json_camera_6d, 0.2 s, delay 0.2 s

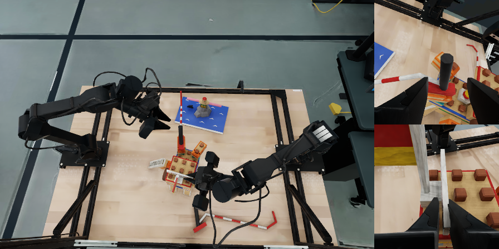R 5 184 779, -83 -2 56, 29 -87 41, 5. L -73 -4 807, 83 40 40, 3 67 -74, 37. Camera 1034, 0 -42 -91
{"right": {"position": [0.005, 0.184, 0.779], "rotation": [-0.475, -0.498, -0.726, 0.290, -0.867, 0.405], "gripper": 0.005}, "left": {"position": [-0.073, -0.004, 0.807], "rotation": [0.564, -0.623, -0.542, 0.030, 0.671, -0.741], "gripper": 0.037}}

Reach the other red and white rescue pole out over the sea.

{"right": {"position": [0.005, 0.184, 0.780], "rotation": [-0.475, -0.497, -0.726, 0.291, -0.867, 0.404], "gripper": 0.016}, "left": {"position": [-0.073, -0.004, 0.806], "rotation": [0.563, -0.623, -0.542, 0.029, 0.671, -0.741], "gripper": 0.038}}
